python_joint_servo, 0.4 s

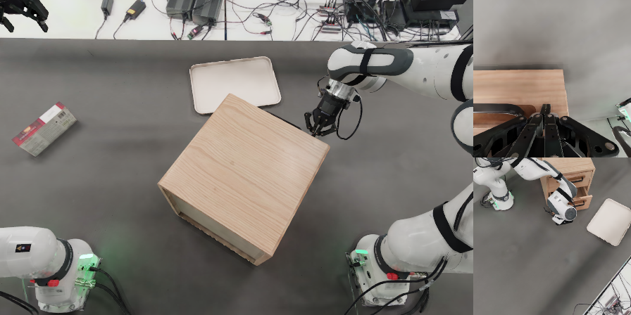R joints -9 21 22 -120 23 107 35, 401 204 129, -57 38 -73, -56 -83 1, 0. Camera -44 515 1044, 39 -4 -92, -4 -100 2
arm.servo_j([-0.160, 0.371, 0.376, -2.090, 0.400, 1.868, 0.614])
arm.gripper.move(0.000)

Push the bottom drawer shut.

arm.servo_j([-0.131, 0.274, 0.423, -2.235, 0.478, 1.938, 0.622])
